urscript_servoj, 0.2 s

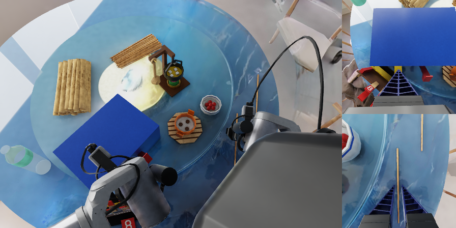R joints 24 -37 5 -138 -8 91 -11, 173 -387 6, 22 -36 -91, -85 -53 1, 20. L joints -87 40 -81 -120 50 90 -18, 380 38 141, 53 3 -85, 5 -100 0, 0. Camera 161 37 825, 31 -34 -89, -74 -67 0
servoj([0.4137, -0.6380, 0.0940, -2.4051, -0.1415, 1.5805, -0.1939]) # right
rq_move(206) # right
servoj([-1.5142, 0.6944, -1.4112, -2.0918, 0.8745, 1.5692, -0.3108]) # left
rq_move(255) # left

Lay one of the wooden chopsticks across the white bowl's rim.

servoj([0.4068, -0.6230, 0.1224, -2.3412, -0.1138, 1.5252, -0.1930]) # right
rq_move(205) # right
servoj([-1.5409, 0.6872, -1.3895, -2.1082, 0.9005, 1.5919, -0.3090]) # left
